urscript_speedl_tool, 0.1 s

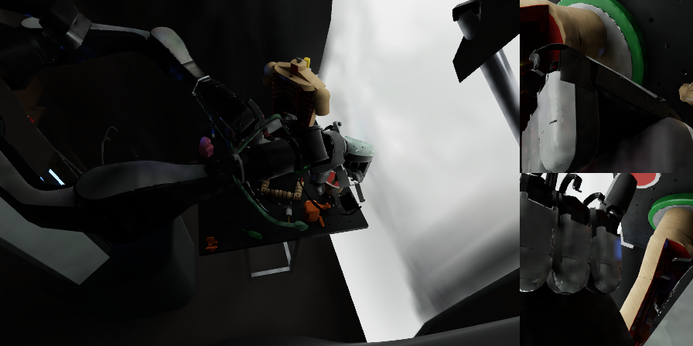R 167 510 405, -39 84 37, -78 -9 -62, 53, tips 49 118 76, 54 42 81, 28 80 14, 41 79 -2, 54 79 -14. L 80 499 588, 43 3 90, -2 100 -2, 55, tips 37 -115 76, 38 -34 79, 23 -73 15, 37 -72 0, 52 -72 -12. Camera 630, -1 76 65, 100 2 0

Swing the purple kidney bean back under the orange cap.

speedl(in_tool([0.000, 0.000, 0.000, 0.00, 0.00, 0.00]), a=5) # right
rq_move(102) # right
set_thumb([0.000, 0.000, 0.000]) # right
set_index([0.000, 0.000, 0.000]) # right
set_middle([0.000, 0.000, 0.000]) # right
set_ring([0.000, 0.000, 0.000]) # right
set_little([0.000, 0.000, 0.000]) # right
speedl(in_tool([-0.011, -0.002, -0.039, 0.00, 0.00, 0.00]), a=5) # left
rq_move(97) # left
set_thumb([0.000, 0.000, 0.000]) # left
set_index([0.000, 0.000, 0.000]) # left
set_middle([0.000, 0.000, 0.000]) # left
set_ring([0.000, 0.000, 0.000]) # left
set_little([0.000, 0.000, 0.000]) # left
